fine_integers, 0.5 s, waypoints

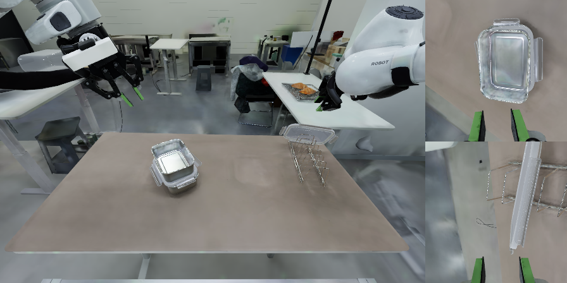R 595 -407 279, 51 -5 -86, -86 6 -51, 32. L 404 218 372, 12 -35 -93, -48 80 -36, 27. Camera -40 22 566, 80 -2 -60, -1 -100 3
59542,-40748,27899,-18613,20034,-5626,3159,40440,21786,37195,-7969,29536,-5879,2689

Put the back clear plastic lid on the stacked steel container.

60536,-44648,28776,-16881,21570,-6041,3157,40468,21762,37196,-7970,29535,-5876,2671
